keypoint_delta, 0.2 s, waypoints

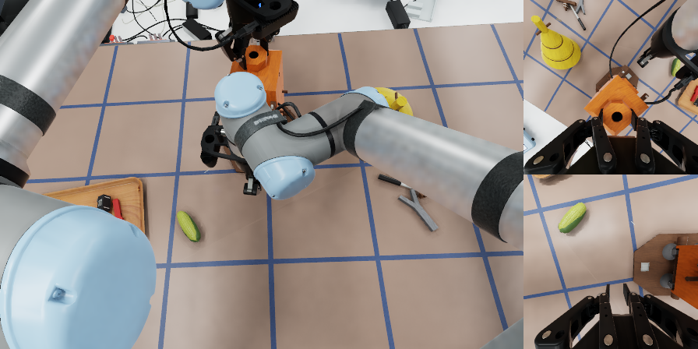R -47 708 313, 1 100 -1, 15 1 99, 30. L -44 525 512, 0 100 1, -81 1 -59, 53. Camera 798, -5 91 42, 100 5 0

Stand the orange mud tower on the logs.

R500500500501500505499500496 L500500500489500492511500508
